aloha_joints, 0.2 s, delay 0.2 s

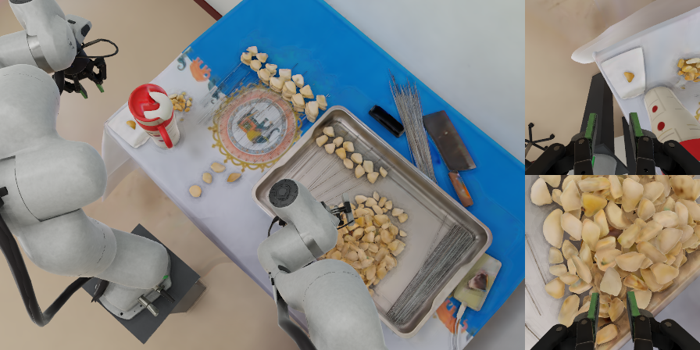R joints 40 13 4 -134 -30 135 108, 381 -25 70, 14 -34 -93, -63 -75 18, 35. L joints 24 -1 32 -129 -1 118 -5, 269 690 197, -8 -16 -98, 89 -46 0, 41. Camera 133 -17 1363, 20 17 -97, 64 -77 0
[0.418, -0.021, 0.554, -2.253, -0.010, 2.062, -0.079, 0.45, 0.695, 0.227, 0.069, -2.347, -0.531, 2.356, 1.884, 0.38]

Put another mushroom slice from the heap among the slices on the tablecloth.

[0.418, -0.021, 0.554, -2.253, -0.010, 2.062, -0.079, 0.45, 0.693, 0.251, 0.066, -2.333, -0.545, 2.357, 1.892, 0.39]
